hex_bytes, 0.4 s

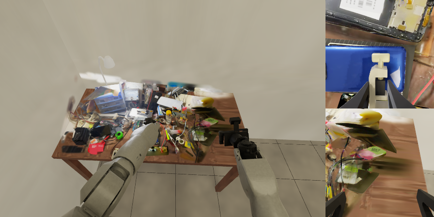R 345 720 444, 7 60 80, 99 -14 2, 89. L -76 922 534, -6 96 28, 98 0 21, 23. Base. Camera 973, 0 77 64, 100 0 0

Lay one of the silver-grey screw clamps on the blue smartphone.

8008008008008008000337F17F88988118017F8FFF800800800
